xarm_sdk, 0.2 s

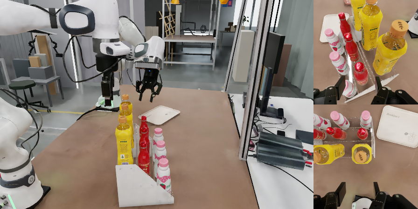R 389 -421 470, -3 -2 -100, 27 -96 1, 54. L 444 -100 353, -8 -61 -79, -99 12 1, 56. Camera 712 -1128 778, -18 90 -39, 98 20 0
right.set_servo_cartesian([388.6, -420.9, 470.3, 179.3, 1.9, 15.9])
right.set_gripper_position(527)
left.set_servo_cartesian([443.6, -99.9, 353.1, 179.5, -38.1, -96.3])
left.set_gripper_position(541)

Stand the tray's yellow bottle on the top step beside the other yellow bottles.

right.set_servo_cartesian([371.6, -424.8, 468.6, 179.7, 1.3, 16.1])
right.set_gripper_position(530)
left.set_servo_cartesian([443.8, -99.8, 353.0, 179.5, -38.0, -96.3])
left.set_gripper_position(536)
